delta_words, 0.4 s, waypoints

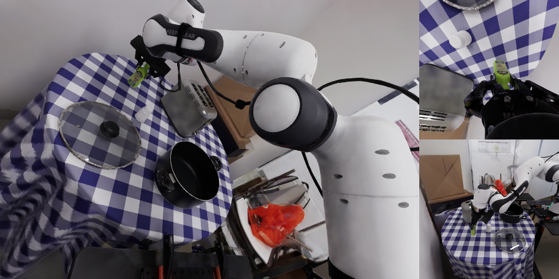R 33 398 752, 4 96 28, -98 -2 22, 39. Camera 512, 48 45 76, 69 -73 0

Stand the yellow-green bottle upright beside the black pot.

R right 5 up 5 near 11 tipnear 2 cw 1 tipright 1 close 39
